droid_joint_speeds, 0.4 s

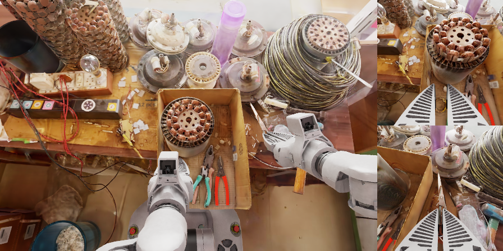R joints 47 -62 -132 -104 120 -38 -23, 612 -259 130, 46 14 -87, 27 -96 -1, 7. L joints -49 24 131 -125 -161 -17 56, 534 28 143, 52 -1 -85, 0 -100 1, 26. Camera 442 -5 792, 30 -2 -95, -2 -100 1

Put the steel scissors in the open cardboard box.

[-0.01, 0.35, 0.28, -0.48, 1.22, 0.68, -1.24, 1.00, -0.46, 0.70, 0.47, -0.12, 0.28, 0.58, -0.24, 0.76]
